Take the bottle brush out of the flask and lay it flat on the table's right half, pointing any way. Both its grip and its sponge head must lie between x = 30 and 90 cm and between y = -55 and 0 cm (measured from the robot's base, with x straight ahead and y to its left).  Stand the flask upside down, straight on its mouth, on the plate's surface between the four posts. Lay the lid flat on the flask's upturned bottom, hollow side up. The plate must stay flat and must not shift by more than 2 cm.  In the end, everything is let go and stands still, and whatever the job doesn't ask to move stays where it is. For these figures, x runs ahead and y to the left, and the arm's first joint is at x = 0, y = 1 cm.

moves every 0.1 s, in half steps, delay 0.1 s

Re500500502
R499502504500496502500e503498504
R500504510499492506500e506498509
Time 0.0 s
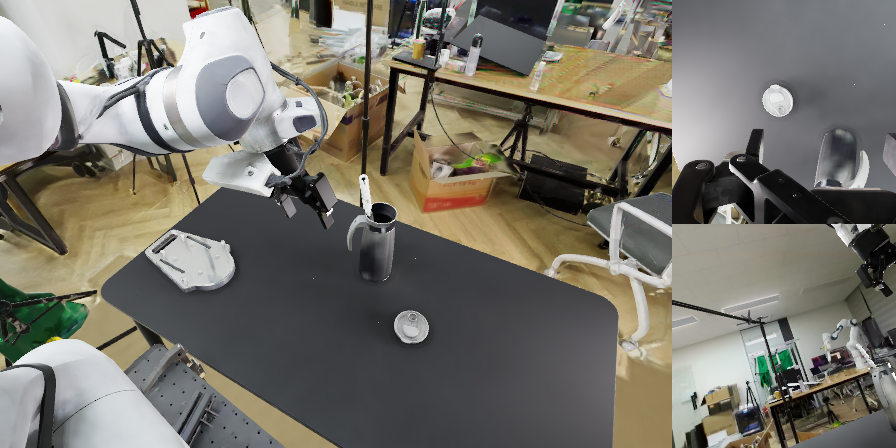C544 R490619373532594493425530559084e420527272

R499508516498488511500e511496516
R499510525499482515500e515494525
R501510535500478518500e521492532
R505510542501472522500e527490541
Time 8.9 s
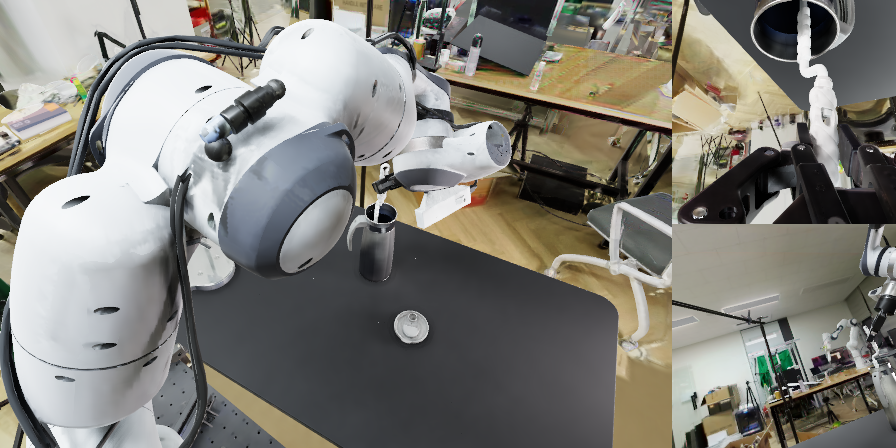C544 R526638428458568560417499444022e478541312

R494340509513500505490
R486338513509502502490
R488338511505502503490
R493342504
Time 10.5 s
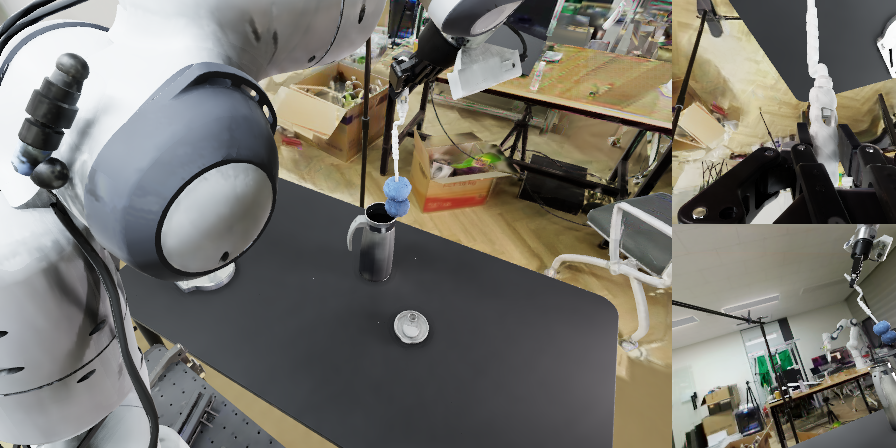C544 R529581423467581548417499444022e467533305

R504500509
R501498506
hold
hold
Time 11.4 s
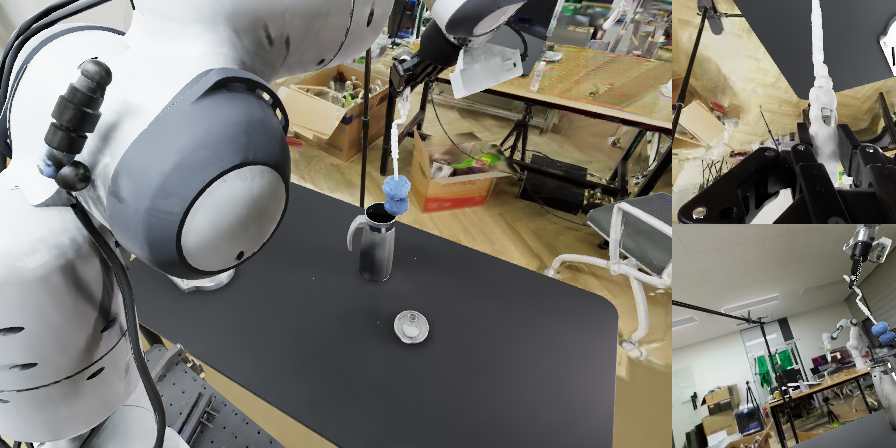C544 R530581425467581549417499444022e468534306

R505530513501524526490e509504502
R508542519504534538490e513506503
R515554523504546548490e515508505
R524564528504556556490e516510507
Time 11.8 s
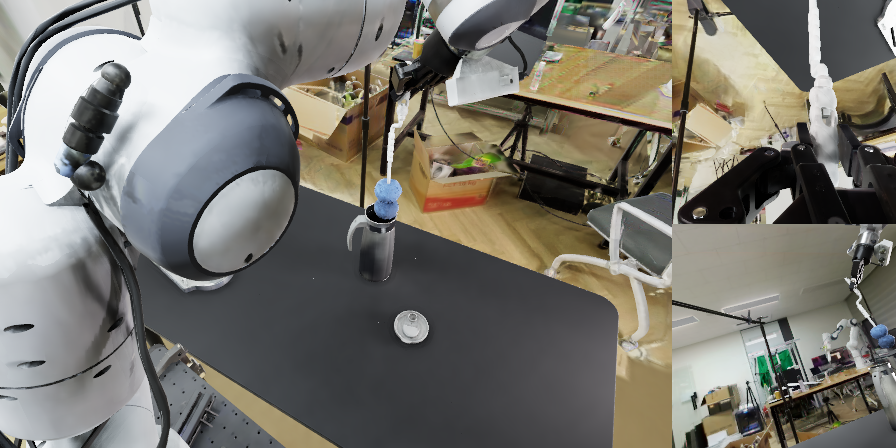C544 R531585426462577551412488454022e470535307

R532574528503566565490e518510508
R540582526501574573490e518512508
R551592520496582580490e519514510
R563602509494588587490e519514510
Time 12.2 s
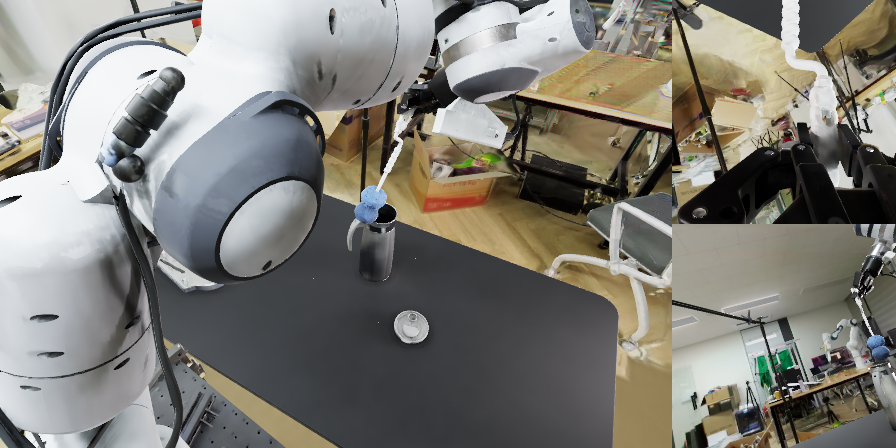C544 R535595429457564564411458482022e474537309

R575612499491594594490e519516512
R587624484488600599490e519516512
R597636466485606605490e519518512
R603650446484610608490e519518514
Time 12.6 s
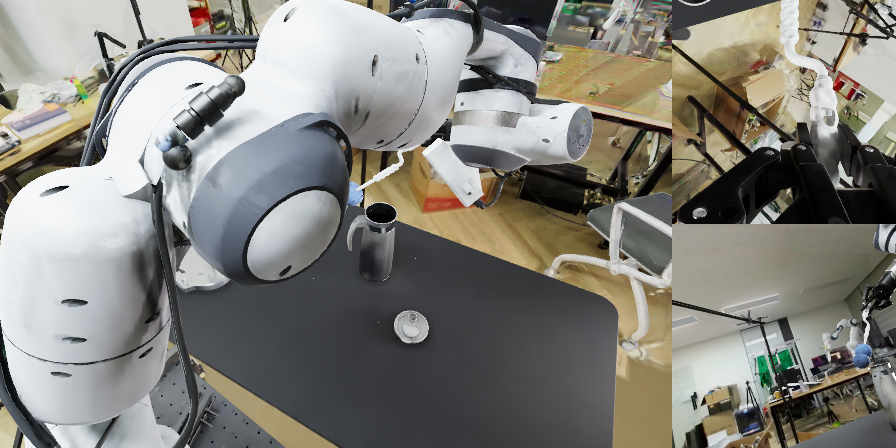C544 R547612430462548579442421520022e479541311

R607662425484612612490e517518515
R608672400485616613490e515518515
R605680376487618613490e516520517
R598686351486620611490e514520518
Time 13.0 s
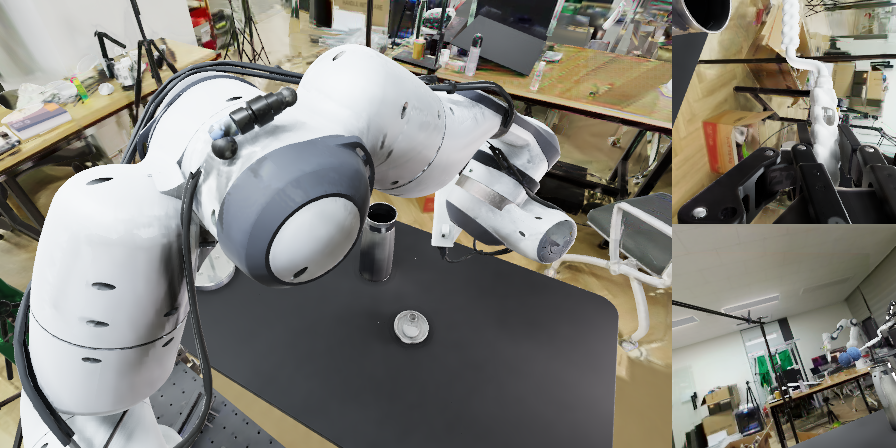C544 R563635420485539591509409541022e483545314

R585690329490622608490e512518518
R570688308493622606490e510518516
R553682291496622599490e510518516
R528628341496588570490e502508512
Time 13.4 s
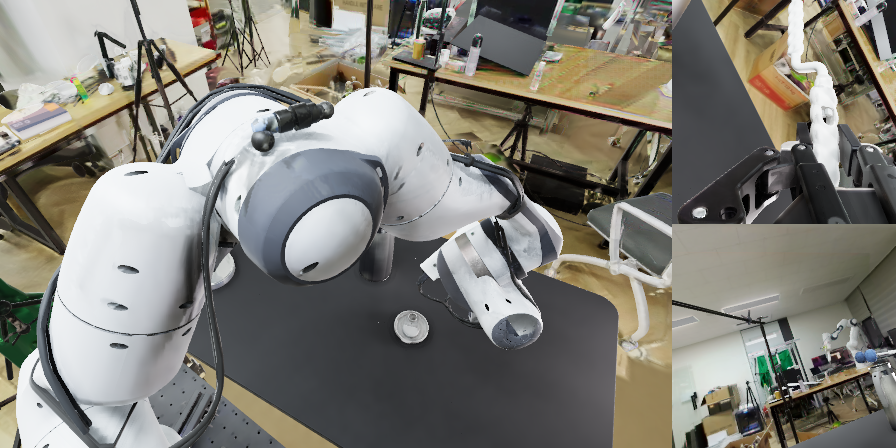C544 R577663397517544588573434518022e486550317

R514620334497588566490e500508510
R507616319499594566490e499508513
R497624290502606567490e499510515
R482626275503608565490e503512514
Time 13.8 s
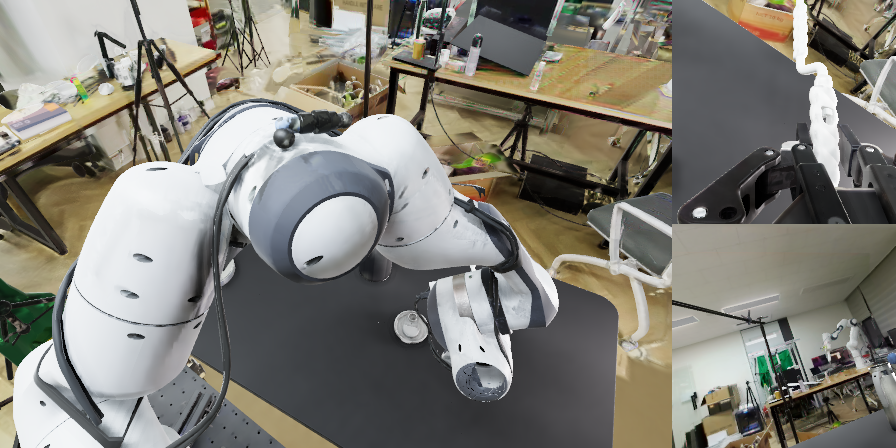C544 R582681374538553576591463480022e488553320

R470616275504604558490e503512514
R460600290504598550490e502510512
R454580309503590542490e500508510
R449564333503578536490e498504509
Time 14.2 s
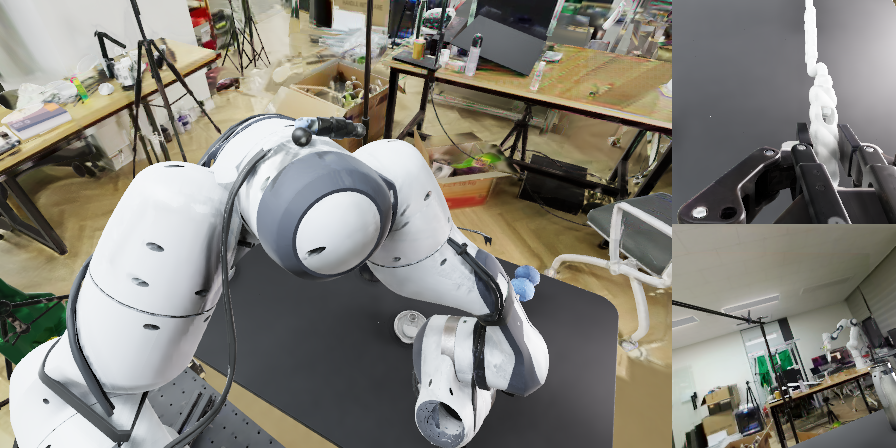C544 R582697345554563555577488437022e490556322

R448550358502566530490e495502507
R451536383501554522490e493498506
R457526413499540516490e493496504
R461516441499528513490e492492502
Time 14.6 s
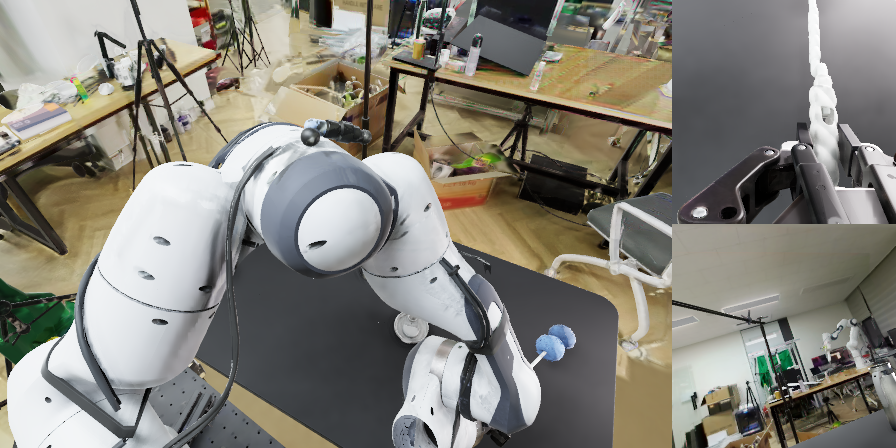C544 R579704327560569540557499418022e491558323

R467510458496518509490
R470506465495514507490
R471506467495512507490
R471506467495512507490
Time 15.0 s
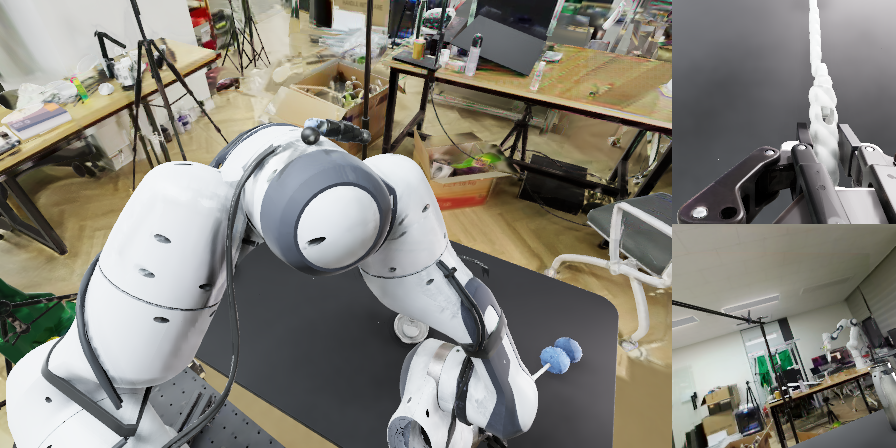C544 R578705325561570538553500415022e490558324

R470506465495512505490
R474504473495508505490
R482498483496504503490
R491494494
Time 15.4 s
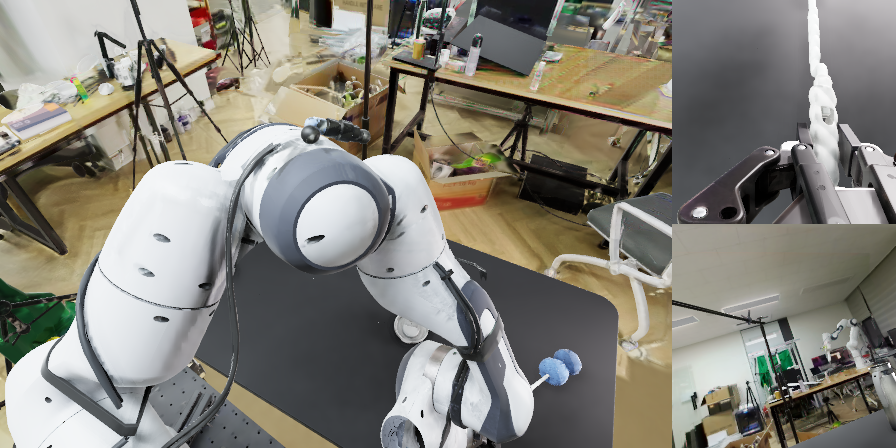C544 R575707321560572534549500413022e490558324

R498490500
R500490502
R500492502
R500494502
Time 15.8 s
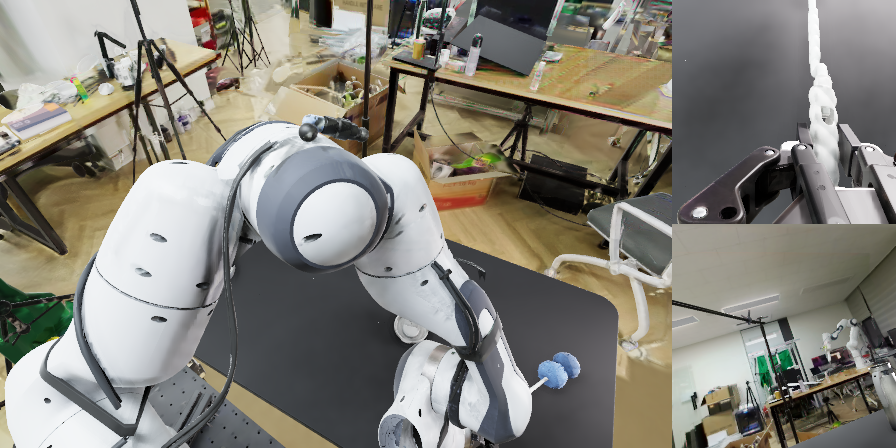C544 R574706321560573533548500412022e490557324

hold
hold
hold
hold
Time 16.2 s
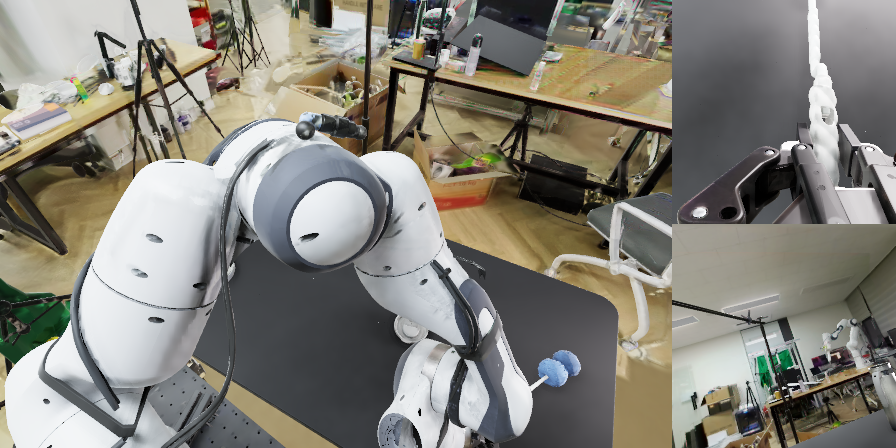C544 R574705321560572533549500413022e489557324

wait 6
R502526500
R502546500
R502560500
R505568503
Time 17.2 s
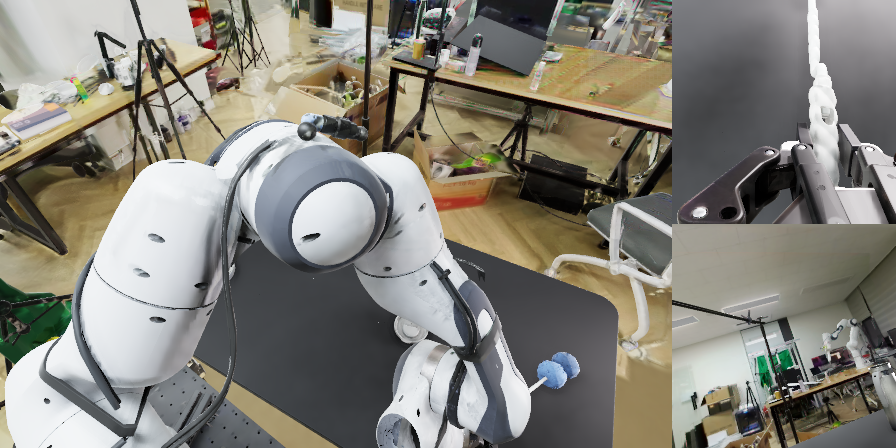C544 R573707321560573533548499412022e490558324

R509566504
R513558503
R515548505
R515536505
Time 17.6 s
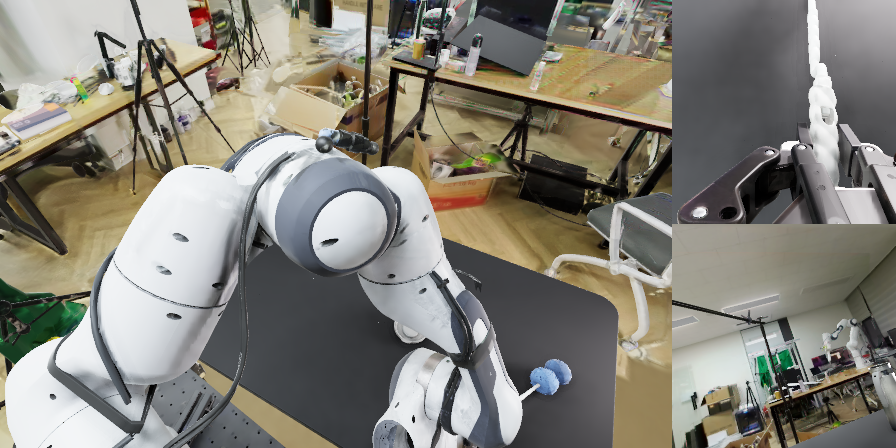C544 R572714320560573532548499412022e492562326

R513534505
R509536506
R508538507
R508542507
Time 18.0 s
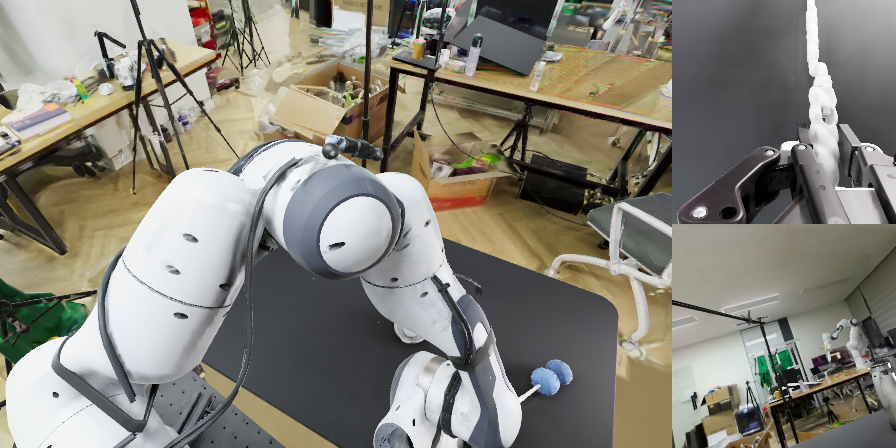C544 R573716320560573532548499412022e493565327

R507538505
R507532505
R507526505e509528512
R508522507e508524511
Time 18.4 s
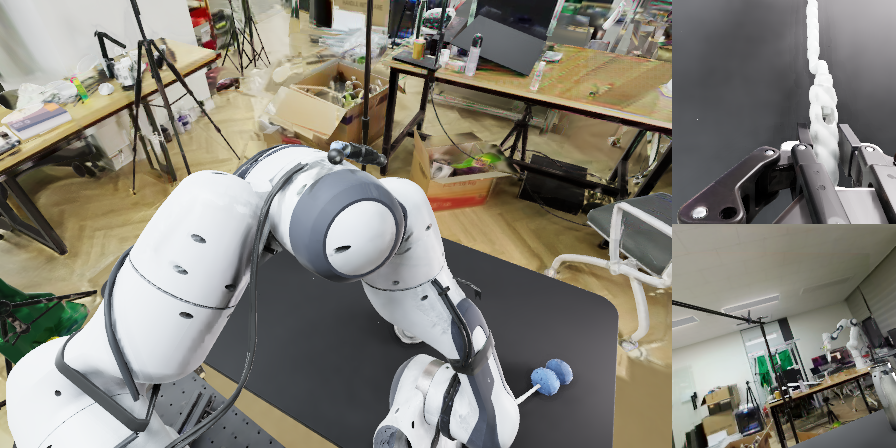C544 R573718320560573532548499412022e494567328

R508520507
R505518505
R503514504
R502508502
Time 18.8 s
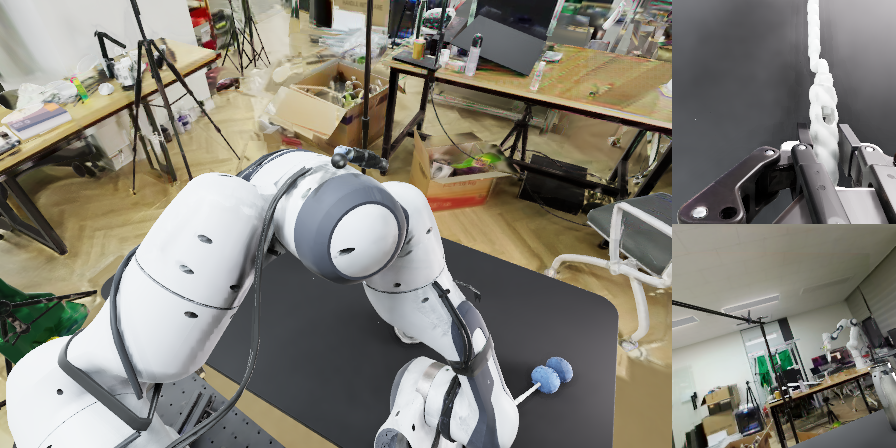C544 R574720321561572533549499413022e495569329

R500502502
hold
R498496502
R498496502
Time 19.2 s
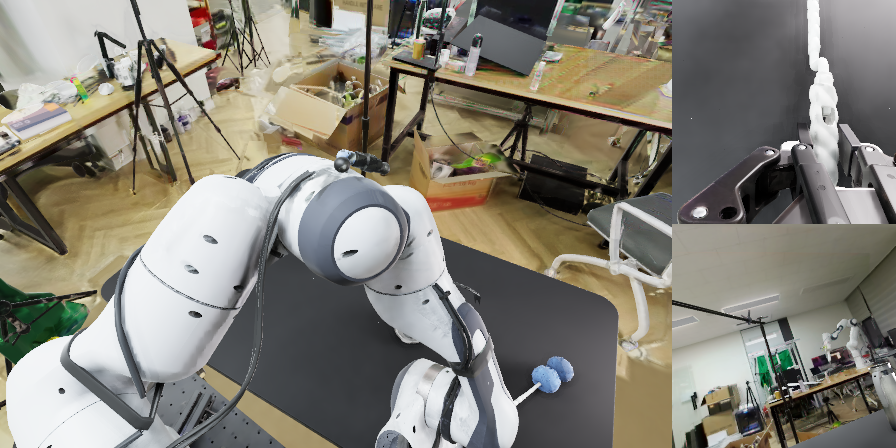C544 R574721321560572533549499413022e495570329

R498496502
R498496500
R498496500
R498496500
R498496500
R498496500
R498496500500500500520
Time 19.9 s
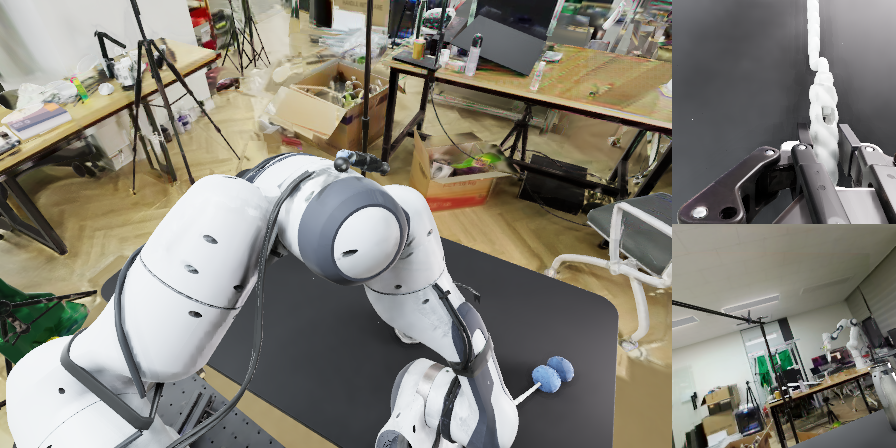C544 R574721321560572533549500413022e495570329

R498496500500500500520
R498496498500500500520
R498496498500500500513
R491450494
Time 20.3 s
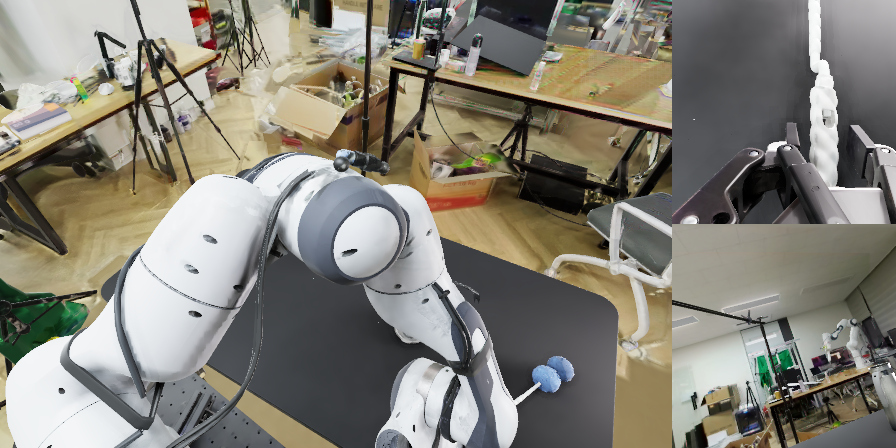C544 R574721321560572534549500413040e495569329

R481404490502498500500
R479360488503486495495
R478330490507474492495
R478318494510464490487
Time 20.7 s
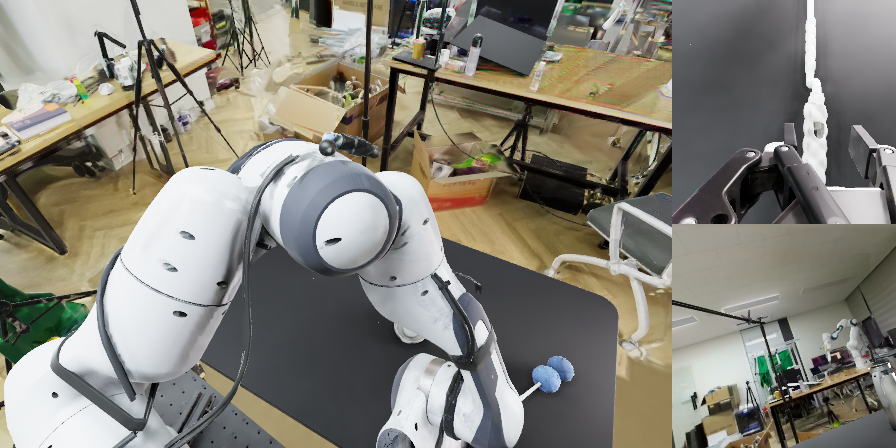C544 R574711321560571536552499415040e492562326

R477316497514458487491
R476318501518454486493
R476320503518454486500
R480368502514468489500
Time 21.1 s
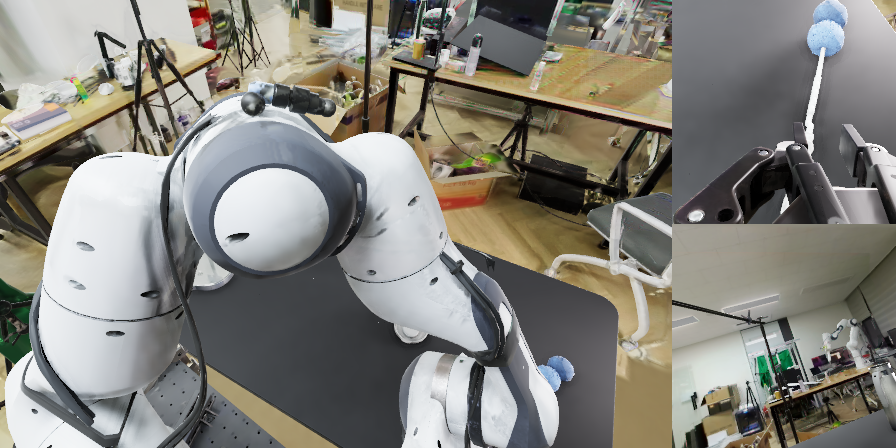C544 R573686320554567551569499428028e483545313

R482416504511482492500
R483460508507490496500
R483490508504492499500
R491500504502494500500
